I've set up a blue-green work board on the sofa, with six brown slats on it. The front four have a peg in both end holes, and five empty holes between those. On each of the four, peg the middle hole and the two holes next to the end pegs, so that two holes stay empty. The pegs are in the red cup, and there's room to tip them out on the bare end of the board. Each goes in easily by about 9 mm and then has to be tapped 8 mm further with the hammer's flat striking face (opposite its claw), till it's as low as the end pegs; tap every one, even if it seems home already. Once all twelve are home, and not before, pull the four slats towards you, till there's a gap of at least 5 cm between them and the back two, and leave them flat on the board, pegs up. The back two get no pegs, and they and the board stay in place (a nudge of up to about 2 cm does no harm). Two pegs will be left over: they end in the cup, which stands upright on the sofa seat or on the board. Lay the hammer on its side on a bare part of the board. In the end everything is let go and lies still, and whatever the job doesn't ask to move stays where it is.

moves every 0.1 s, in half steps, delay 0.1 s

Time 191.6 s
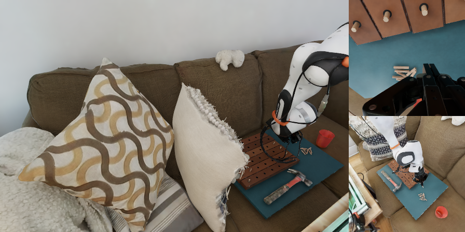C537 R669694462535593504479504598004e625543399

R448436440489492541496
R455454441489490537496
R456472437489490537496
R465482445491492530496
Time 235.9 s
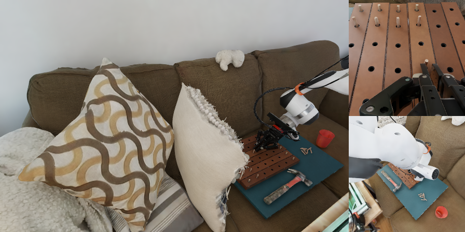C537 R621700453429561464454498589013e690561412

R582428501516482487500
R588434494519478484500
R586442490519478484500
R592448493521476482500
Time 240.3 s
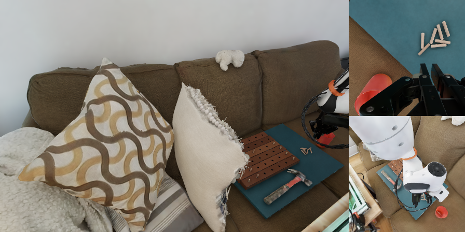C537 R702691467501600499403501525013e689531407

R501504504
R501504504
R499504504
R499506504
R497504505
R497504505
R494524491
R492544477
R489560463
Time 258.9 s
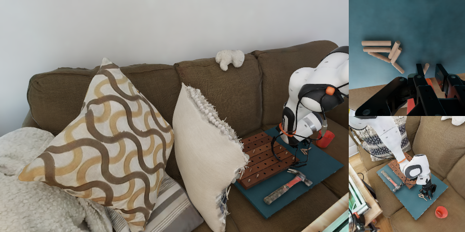C537 R699709476557581511481499598023e627573402

R500502500498502502476
R500502500498500502479
R496502503498500502490
R494502503
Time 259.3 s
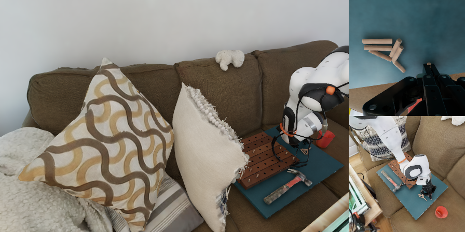C537 R700709476557581511481500598004e627573402

R494502501
R494502501
R494502501
R494502501
R494502501
R494502501
R494502501
R494502501
R494502501
R494502501
R494502501
R494502501
R490478500
R488454500497500505496
R466426490493498518496
R445402476489496528496
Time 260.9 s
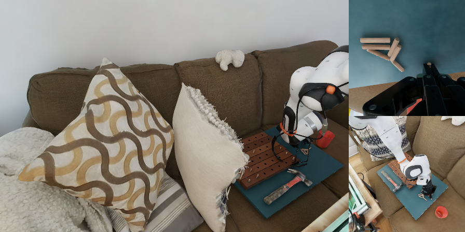C537 R699706477555583512481499598004e629566403

R421388456483494542496
R404380441479494551496
R392392433476492555496
R389406427476490555496
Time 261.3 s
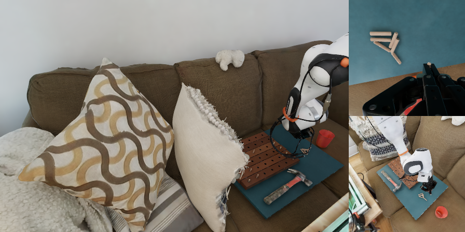C537 R690696475539592508480500598004e636551406

R414430433481490540496
R417454426479490541496
R411474417477490541496
R400486411474488548496
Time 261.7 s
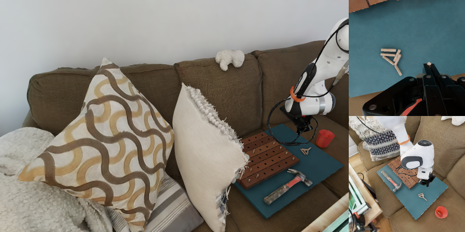C537 R677690471515599503476500597004e652533408

R398486411473488550496
R398482413473488552496
R397482415475488553496
R394484412475488553496
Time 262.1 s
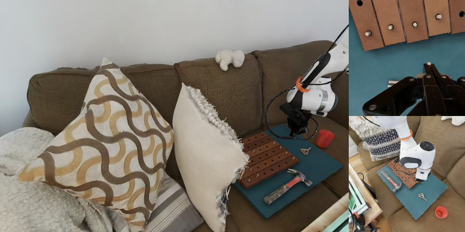C537 R665690466493600496472502596004e666529409

R390488411475486553496
R389490407473486554496
R385494407475486553496
R385500409475486553496
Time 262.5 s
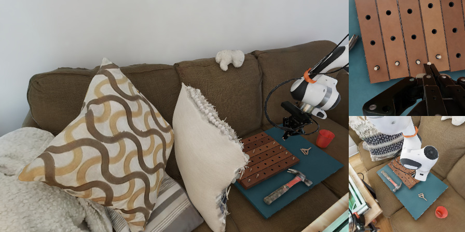C537 R652687459468594487467502594004e680529408

R382506410475488553496
R380510414476488555496
R379512419476488555496
R384520426476488555496
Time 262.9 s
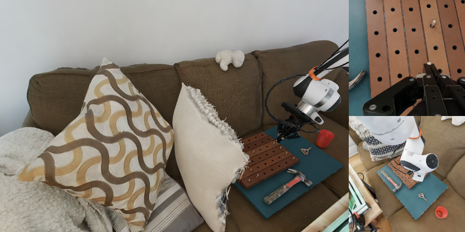C537 R638687450445580476462501592004e691535408

R393524430477490551496
R414524443481492538496
R425530449484492534496
R434532453485492529496
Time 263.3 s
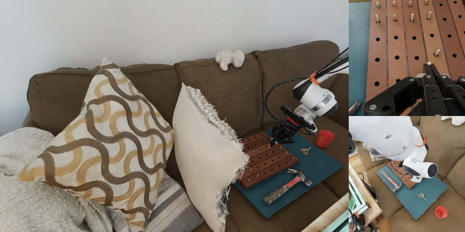C537 R630690447433568471459499591004e696544409

R439530454487492527496
R445526455488494523496
R452524458489494518496
R458522459488494514496
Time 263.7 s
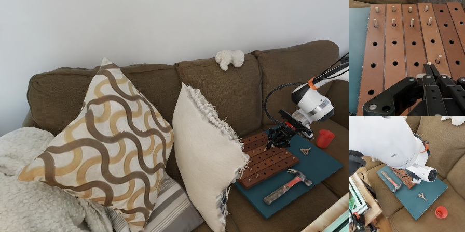C537 R628694446429563469459498591004e697551410

R460514459490494510496
R462510458489494508496
R463508456489492508496
R463508454489492508496
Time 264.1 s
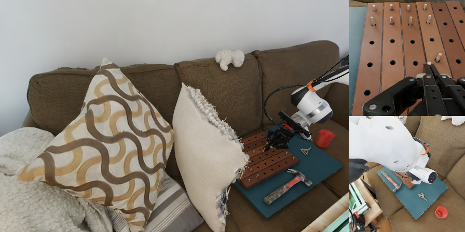C537 R627696447428562470460498591004e698553410

R463508454491492508496
R463510452491492508496
R465510452491492506496
R465508452491492506496
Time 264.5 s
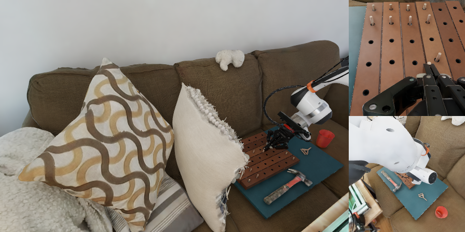C537 R627697447427562470460497591004e698554410

R465508454491492506496
R465508454491492506496
R465508454491492506496
R465508452491492506496
R470510459491494504496
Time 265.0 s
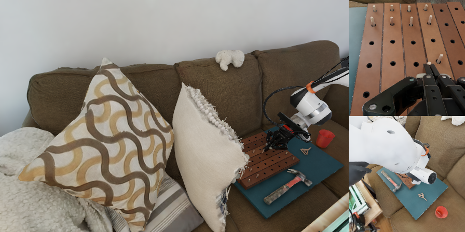C537 R625697445427560468459498591004e697555410

R480508471494496501496
R493506485
R503502493
R507500497
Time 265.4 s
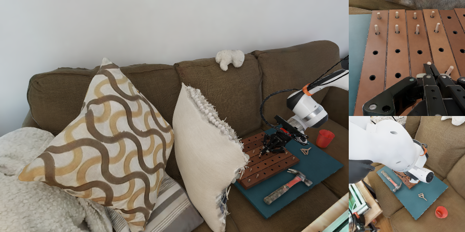C537 R622698441427558466457499590004e695557411

R507500497
R507500497
R506500497
R504498497
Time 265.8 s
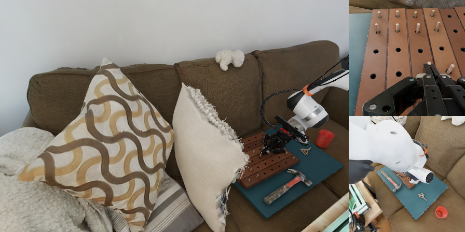C537 R623699441426559466458500591004e695557411

R502496498
R500496498
R502496500
R502496500
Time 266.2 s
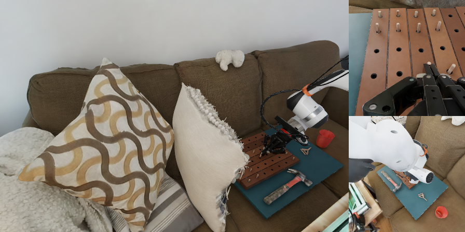C537 R623699441427559465457500590004e695556411

R504496499
R502496500
hold
hold
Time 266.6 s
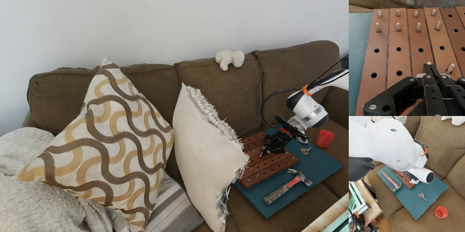C537 R623698441427559465457500590004e694556411

R499498496
R499500496
R499500496
R501502494
R501502494498498500496
R501504494
R500504498
R500506500
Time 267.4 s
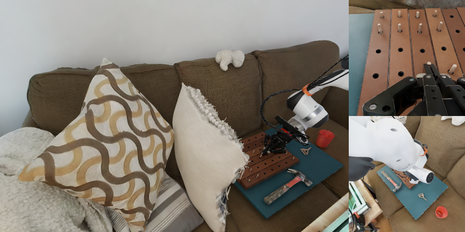C537 R623699440427558464456501590004e694556411

R500506502
R500506502
R500506502
R500506502
R500506502
R499508504
R499508504
R498508502
R498510502
R498510502
R498510502
R498510502
R500508500
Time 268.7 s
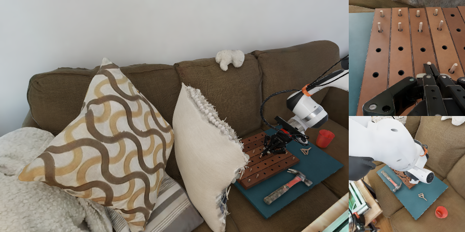C537 R623699441427558464456501590004e694557411

R500506500
hold
hold
R500500500
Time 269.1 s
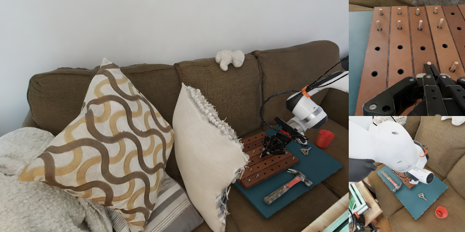C537 R623700441427558464456501590004e694558411

hold
R500500500
R500502500
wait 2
R500502500
R500504500
R500504500
R500506500
R500508500
R500508500
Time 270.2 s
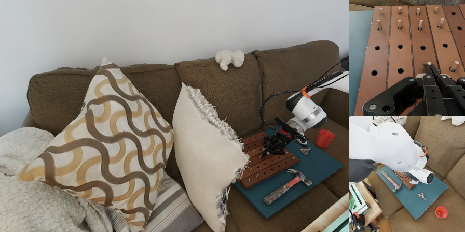C537 R623701441427558464456500590004e694559411

R500510500
R502512500
R502512498
R502508500
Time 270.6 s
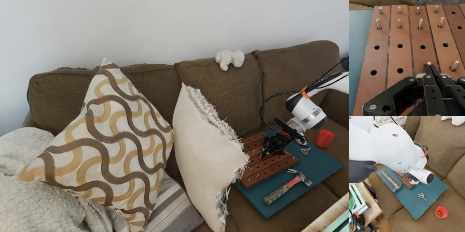C537 R623702441427558464456500590004e694559411

R502506500
R502504500
hold
hold
R502502500502500500514
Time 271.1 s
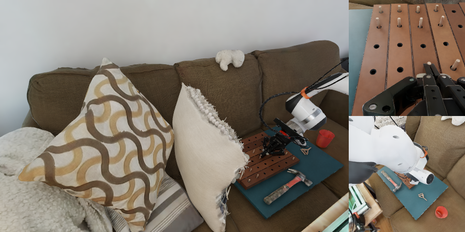C537 R623702441427558464456501590005e694560411

R502502500502500500509
R502502500502500500508
hold
R509478504
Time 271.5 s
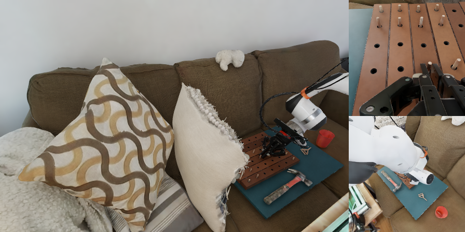C537 R623702441427558464456500590013e694560411

R518456509
R546438518506500491500
R576424525511498482500
R596424523512496475500
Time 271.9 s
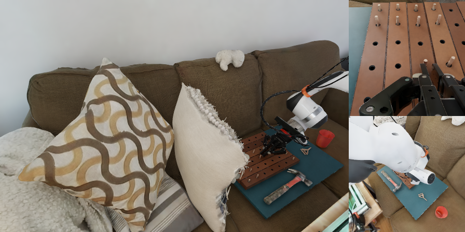C537 R629698445430563466455498590013e694554411

R603428517513496473500
R598436510511496472500
R597450506511498472500
R596462504513498469500
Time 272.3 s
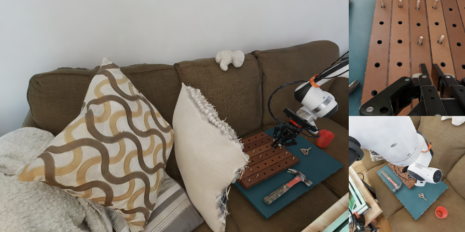C537 R641692450438572470453497588013e694544409

R593470505513498469500
R593476507513498469500
R591480509513498469500
R592484511511498470500
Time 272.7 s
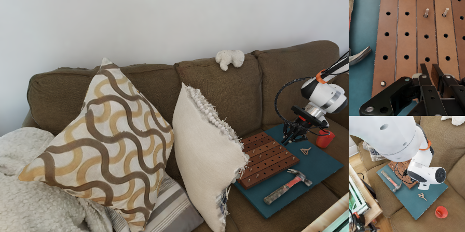C537 R658691455450584476451496587013e693537408

R592486511510498468500
R592486513512498467500
R590486514513498469500
R590486514513498469500
